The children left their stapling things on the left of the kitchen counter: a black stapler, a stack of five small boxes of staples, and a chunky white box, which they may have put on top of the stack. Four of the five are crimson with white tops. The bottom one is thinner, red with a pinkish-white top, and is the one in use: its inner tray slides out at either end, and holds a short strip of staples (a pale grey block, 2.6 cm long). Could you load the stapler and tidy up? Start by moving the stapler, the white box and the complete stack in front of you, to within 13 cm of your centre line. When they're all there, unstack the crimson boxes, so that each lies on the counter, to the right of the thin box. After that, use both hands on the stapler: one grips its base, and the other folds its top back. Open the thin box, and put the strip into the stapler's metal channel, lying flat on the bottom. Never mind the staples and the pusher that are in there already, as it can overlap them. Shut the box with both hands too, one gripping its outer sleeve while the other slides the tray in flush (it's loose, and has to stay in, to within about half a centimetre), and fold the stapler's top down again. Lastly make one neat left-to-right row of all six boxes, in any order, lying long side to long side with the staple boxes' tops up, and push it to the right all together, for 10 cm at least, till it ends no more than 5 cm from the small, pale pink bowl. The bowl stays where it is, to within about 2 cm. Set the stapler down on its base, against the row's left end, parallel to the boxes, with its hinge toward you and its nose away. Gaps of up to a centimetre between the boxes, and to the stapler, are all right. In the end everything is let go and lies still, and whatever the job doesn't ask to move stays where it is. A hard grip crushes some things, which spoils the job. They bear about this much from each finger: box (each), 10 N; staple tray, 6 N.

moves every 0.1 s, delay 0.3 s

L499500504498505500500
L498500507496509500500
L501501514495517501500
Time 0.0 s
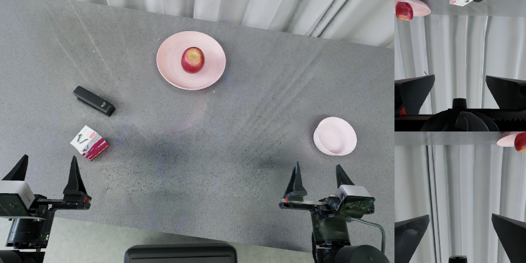C570 R568620277507513599400498507085 L439617278499508600400500499085

L503503519496522502500
L503506520496524503500
L503505518498524504500
L503503513497524505500
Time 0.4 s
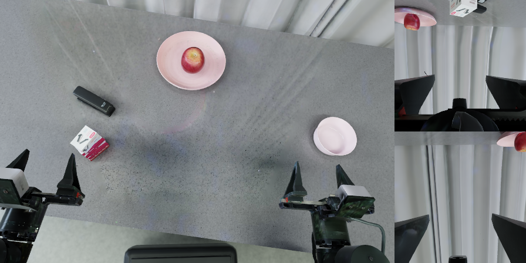C570 R568620277507513599400498507085 L437621281510519598400502509085

L504501507496524505500
L505503504495524505500
L505508501493523504500
L505508500493523504500
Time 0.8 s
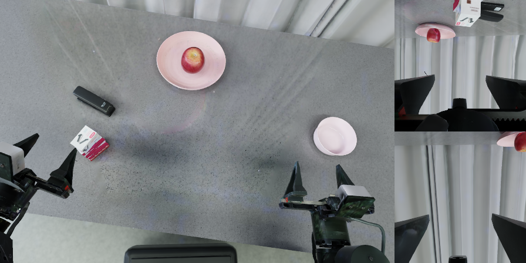C570 R568620277507513599400498507085 L436625287535528589407502536085

L506508500494523505500
L506508500494523505500
L505508499494522505500
L506507499495522504500
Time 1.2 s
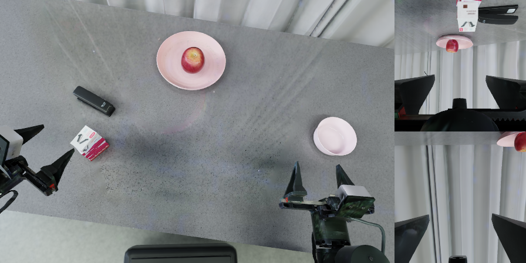C570 R568620277507513599400498507085 L435627290555538574420501559085

L505508499494522505500
L504509499494522506500
L504509499495522506500
L503509499495522506500
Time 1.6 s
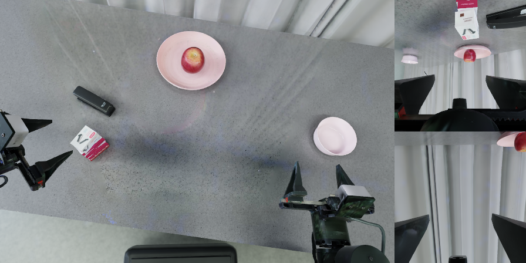C570 R568620277507513599400498507085 L434630291569548554438500579085

L503509499495521506500
L503509499495521506500
L502509499495521506500
L501509499496521506500
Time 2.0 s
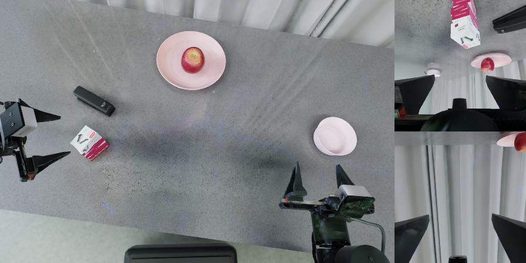C570 R568620277507513599400498507085 L433634294575560529465498594085

L502509499496520506500
L502509499496520507495
L501510499497521507495
L501510499497521506500
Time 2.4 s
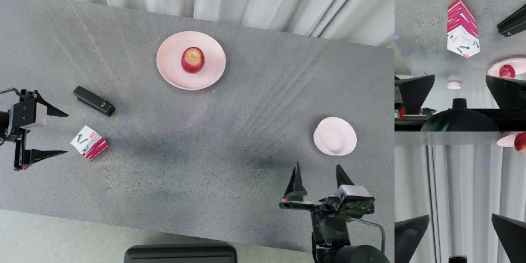C570 R568620277507513599400498507085 L432637296573568510488498599085

L501511499497520506500
L501510499498520506500
L500510499498519506500
L501506497497513503500
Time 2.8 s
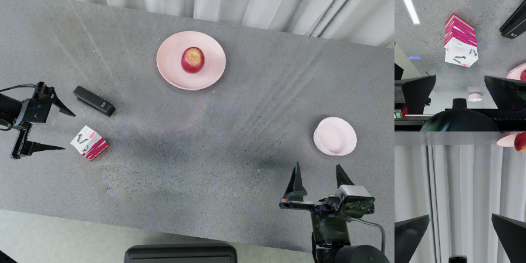C570 R568620277507513599400498507085 L431641299565576493514498599081

L501506496497511502500
L502505496498511502500
L501506497498511502500
L502505497498509501500
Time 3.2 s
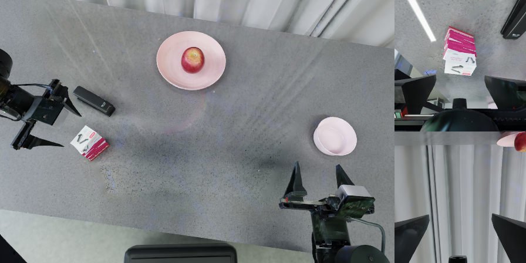C570 R568620277507513599400498507085 L430645301554582482535498594081

L502506496498509501500
L502506497498510502500
L502504497498508501500
L503502495497504499500
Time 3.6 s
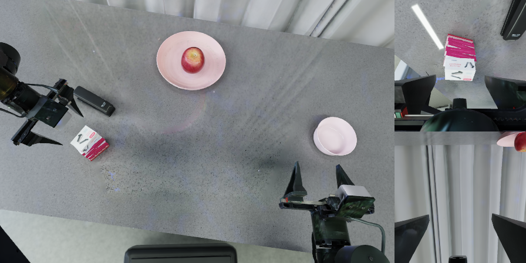C570 R568620277507513599400498507085 L429647302548585477546498589081

L503501494496501498500
L503501494496500498500
L503500494496500498500
L503500494496500498500
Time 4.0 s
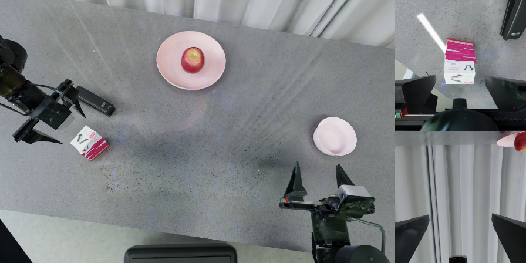C570 R568620277507513599400498507085 L429648303543587475553498585081

L503499495497500498500
L502499497
hold
hold
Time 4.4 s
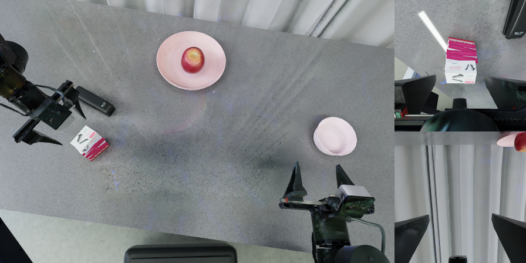C570 R568620277507513599400498507085 L430648302544586473553499585081

hold
hold
hold
hold
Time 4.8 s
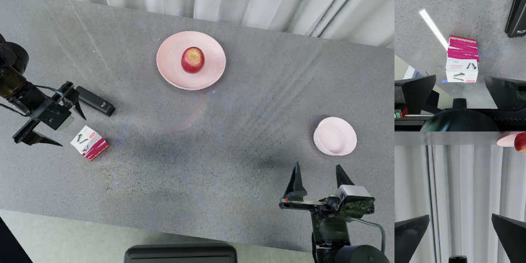C570 R568620277507513599400498507085 L430648302544585472553500585081

L506507497
L512513495
L513515495501500501495
L512511497502500501495
L509509498502499501494
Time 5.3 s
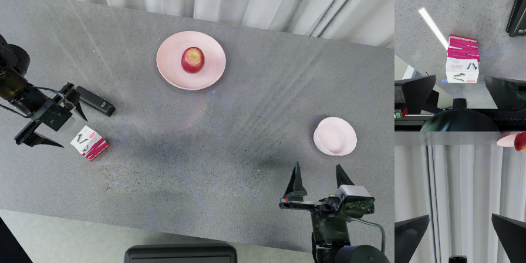C570 R568620277507513599400498507085 L431650301545584471553500585081

L508509497
L505505499502499500494
L502501501502500500494
L501499502501500501494
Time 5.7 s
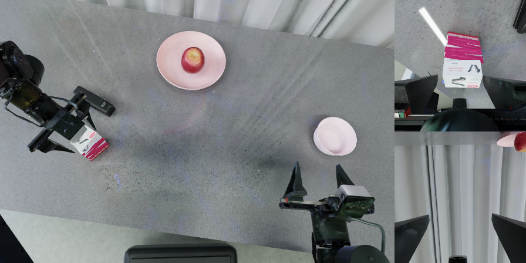C570 R568620277507513599400498507085 L435655298545585471554500584074

L501499501501500501494
L500499501501499501494
L499499501501499501494
L500499500500500500494
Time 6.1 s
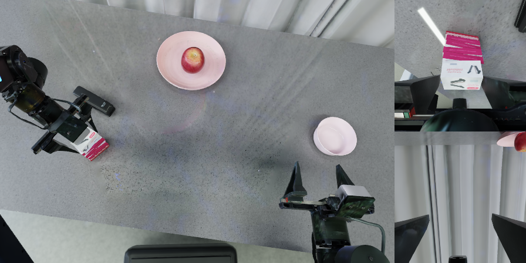C570 R568620277507513599400498507085 L436656298545585472554500584066

L500500499500500500494
L500500499500500500495
hold
hold
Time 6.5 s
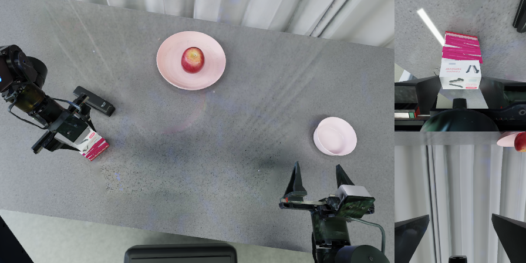C570 R568620277507513599400498507085 L436655298545585473554499584057

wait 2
L500494500
L500488500
L500484500
L500484500
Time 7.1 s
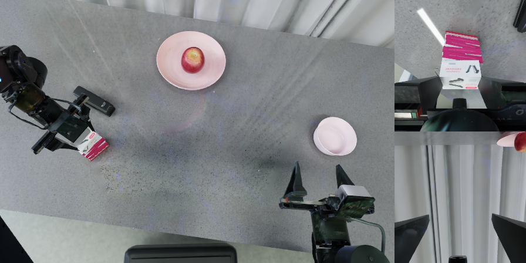C570 R568620277507513599400498507085 L436655298545585473554499584054

L500490500
L500496500
hold
hold
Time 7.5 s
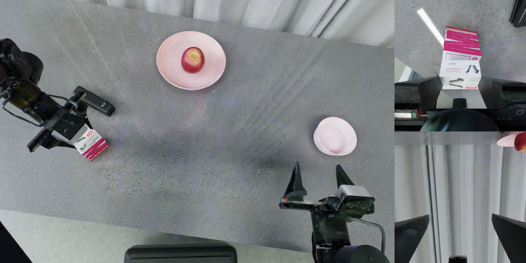C570 R568620277507513599400498507085 L436651298545585473554499584054

L513498502500498500500
L527496505500495500500
L538498507500494499500
L540502508500493499500
L539504508500492499500
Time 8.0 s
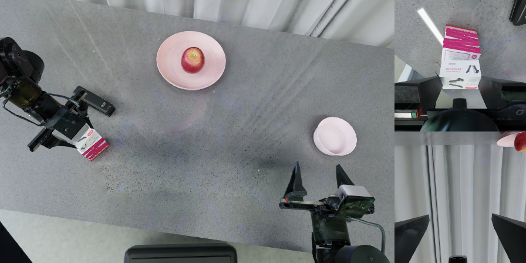C570 R568620277507513599400498507085 L439650298545585473553499585054

L525502507500494499500
L524503507500493499500
L529506507500492500500
L539507509501491499500
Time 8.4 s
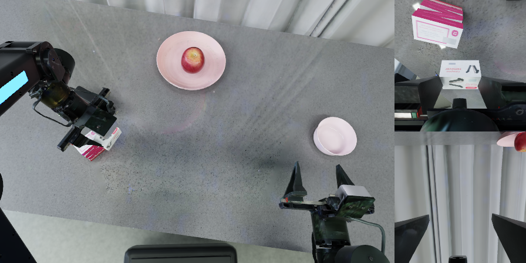C570 R568620277507513599400498507085 L453650300546585475547500588054

L528504507501493499500
L525505508501492499500
L530507508501491499500
L539509509501491498500
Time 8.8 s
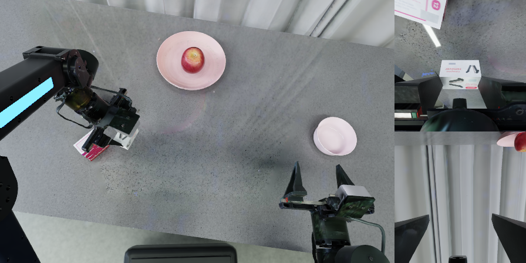C570 R568620277507513599400498507085 L464653301547586479540500592054

L527505508501493498500
L525507508501493498500
L530511508500492499500
L539513509500492499500
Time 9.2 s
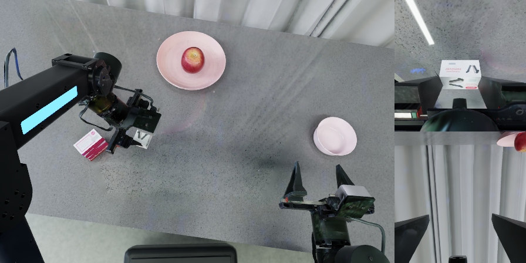C570 R568620277507513599400498507085 L475655302549586484532500595054

L526509506500494498500
L524509508501493498500
L530511510501492499500
L539514509500492499500
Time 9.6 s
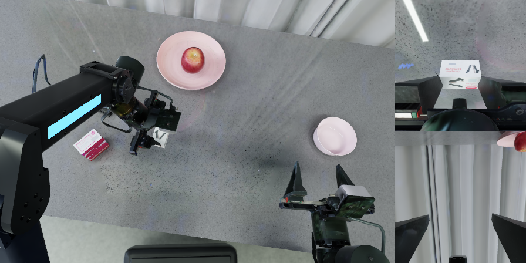C570 R568620277507513599400498507085 L487659303550586488524500597054

L526510507500494499500
L523508511502494499500
L528510513502492500500
L538513512502492500500
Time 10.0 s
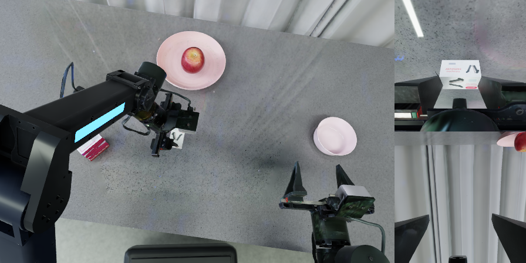C570 R568620277507513599400498507085 L497662304551585490517501599054

L527509509502494499500
L522508511502494499500
L522509513502493499500
L525510510502494499500
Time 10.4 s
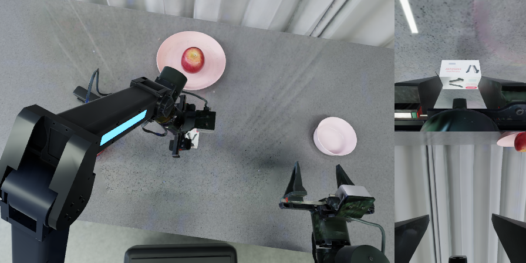C570 R568620277507513599400498507085 L508666305551586494509501600054

L523508508502495499500
L518506510502496499500
L511504509502497499500
L508506507502498500500
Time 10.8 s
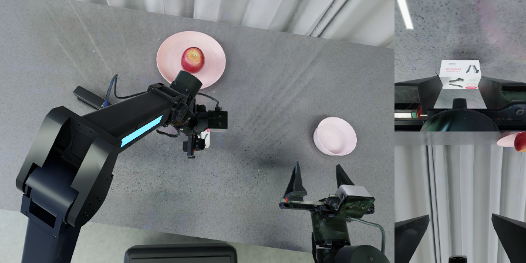C570 R568620277507513599400498507085 L515669306551586498503501600054

L507507507
L508508507
L508508507502499499500
L508507507503498499500
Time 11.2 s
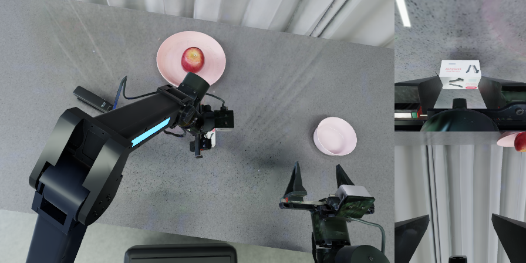C570 R568620277507513599400498507085 L519671307551586499500501600054

L508507506503498499500
L507506506
L504505504
L502503505
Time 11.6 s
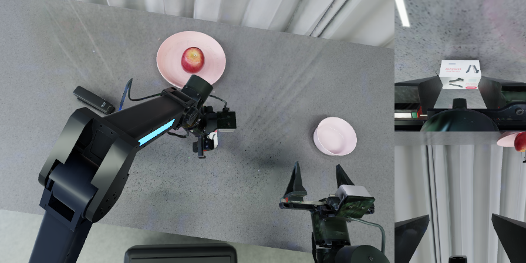C570 R568620277507513599400498507085 L521673308551586500498501600054

L502502506
L502502505
L502502505
L502501504
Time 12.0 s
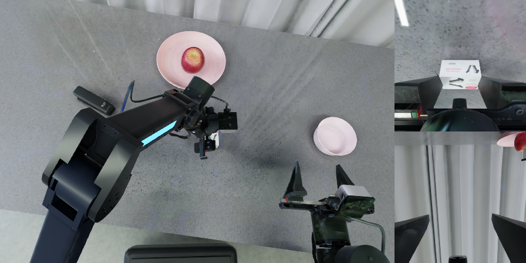C570 R568620277507513599400498507085 L522674308551586500498501600054

L501501502
hold
hold
hold
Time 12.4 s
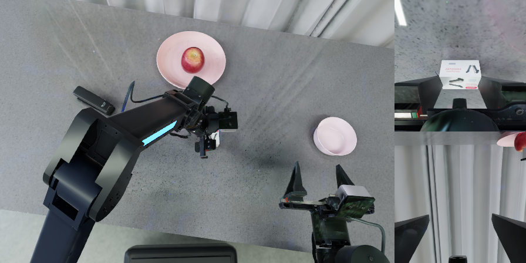C570 R568620277507513599400498507085 L522674309552586502498499600054

hold
L500500500500500500516
L500500500500500500516
L500500500500500500509
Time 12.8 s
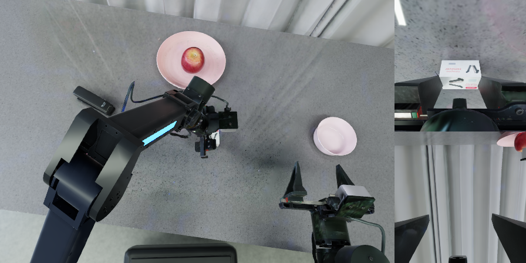C570 R568620277507513599400498507085 L522674309552586502498499600054

hold
hold
hold
L497486500
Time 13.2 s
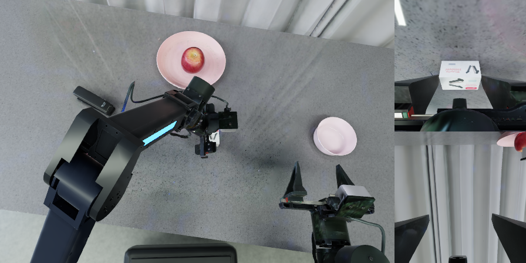C570 R568620277507513599400498507085 L522675309552586502498499600070

L494471500
L486471503500493500500
L480480505500485501500
L474494505498480503500
L473498507499478503500
L474497508500478502500
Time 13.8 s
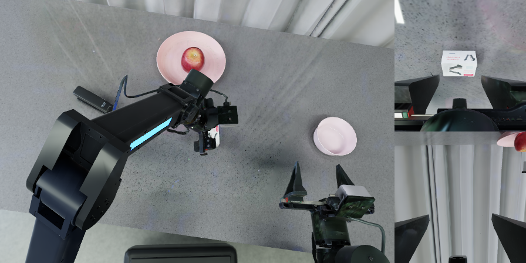C570 R568620277507513599400498507085 L520667309552586505492499600070

L475497509500477502500
L475496509499477501500
L474497509499477501500
L474497509499477502500
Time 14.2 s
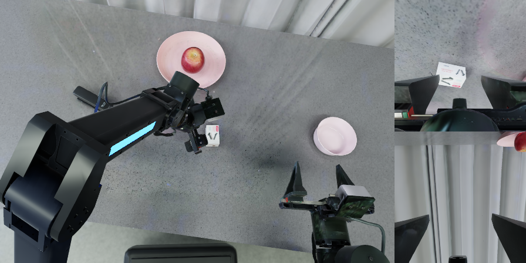C570 R568620277507513599400498507085 L510667311545588517466500594070

L473497508499477502500
L473496508499477502500
L473496508499478501500
L473497508499478501500
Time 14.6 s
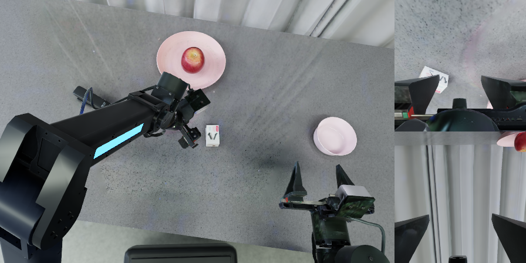C570 R568620277507513599400498507085 L501666314536590526441500580070

L473497507499477501500
L473497507499477502500
L472496507499477501500
L472497506498477501500
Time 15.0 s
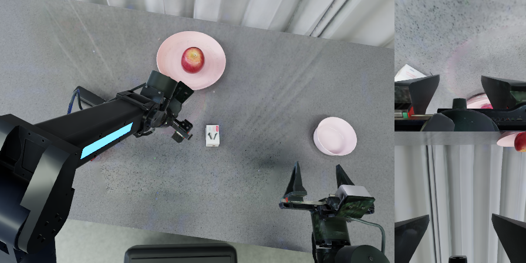C570 R568620277507513599400498507085 L492666317525591533421500561070

L472497505498477501500
L471497506497477501500
L472496507498477501500
L472496507498477501500
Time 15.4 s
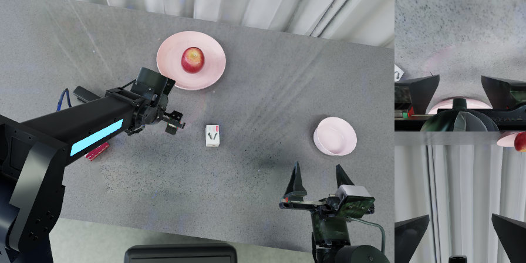C570 R568620277507513599400498507085 L483666320514592536407500536070

L472499505497477501500
L472499505497477501500
L471499505497477501500
L471499505497477501500
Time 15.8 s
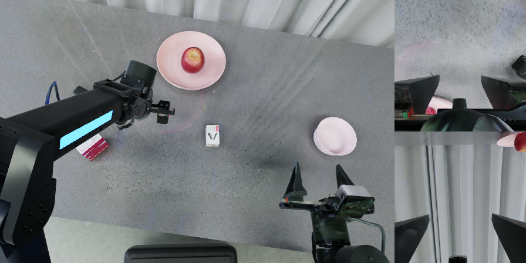C570 R568620277507513599400498507085 L473665324503594535400500508070

L471499505497477501500
L471500504497477500500
L471500503497477500500
L471499503497477501485
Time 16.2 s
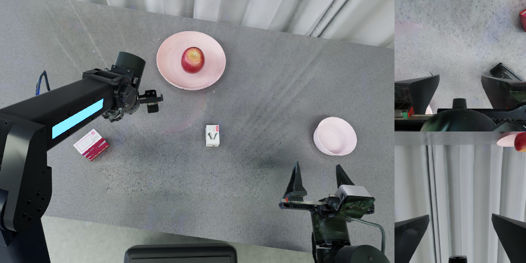C570 R568620277507513599400498507085 L464665327494595531402500480070

L471499503497478501485
L471499503498477500492
L471499503497477500500
L470499503497477500500
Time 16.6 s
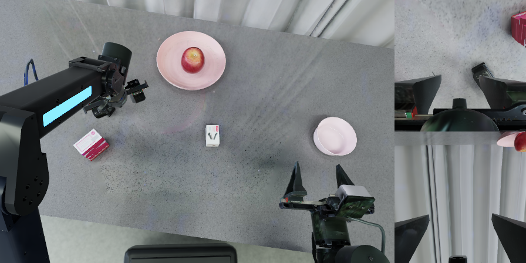C570 R568620277507513599400498507085 L455665330487596525412500453060

L472499501497479500500
L481500499498486501500
L484499499498488501500
L486499500498489501500
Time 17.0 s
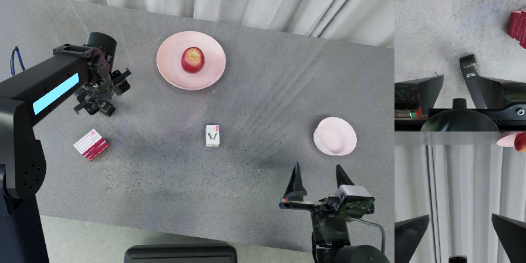C570 R568620277507513599400498507085 L445664333483597518428501430055

L485499500498489501500
L485500499498491501500
L489500498498493501500
L491500498499494501500
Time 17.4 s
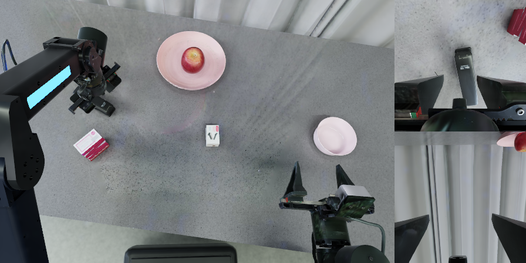C570 R568620277507513599400498507085 L441664335482597514440500420055

L490499498499494501500
L490499499499493501500
L490500499498494501500
L493500498498496501500
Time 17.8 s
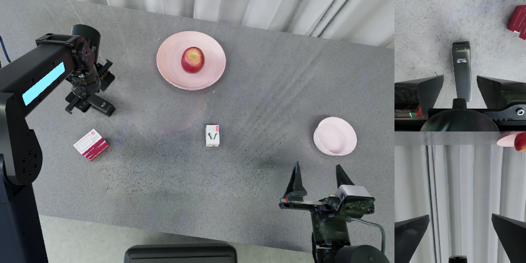C570 R568620277507513599400498507085 L437664335481598511448500415055

L496500497
L497499497
L498500497
L498500497
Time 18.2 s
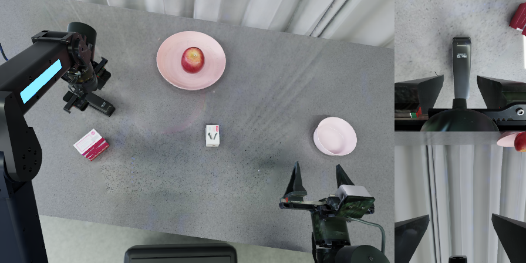C570 R568620277507513599400498507085 L435664336481598510453500412055

L497500498
L497500498
hold
hold
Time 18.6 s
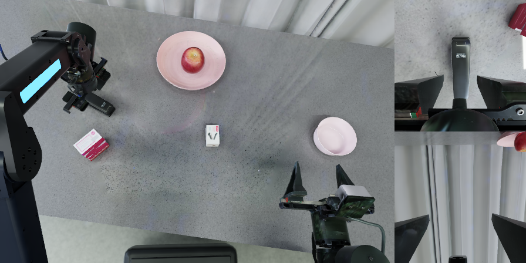C570 R568620277507513599400498507085 L435664336481598509453499412055

hold
hold
hold
L499512501
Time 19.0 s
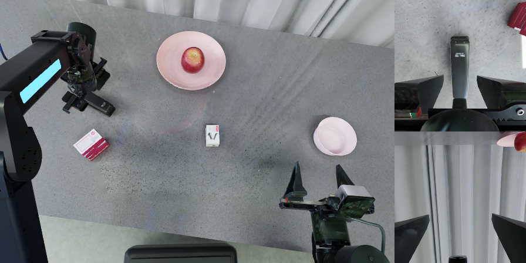C570 R568620277507513599400498507085 L434664336480598509453499412055

L497523502
L497527503501500500494
L496523503501500500494
L497518505502500500494
L498517504
L499511502
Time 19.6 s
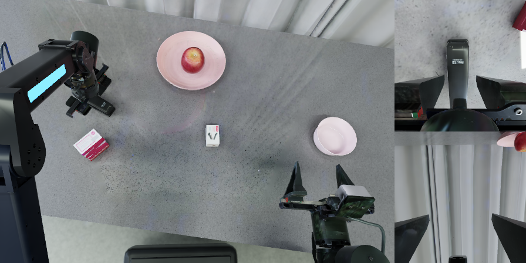C570 R568620277507513599400498507085 L434672335480598508454498411052

L499505502
L499502502
L500501501500501500494
L500501501500501500494
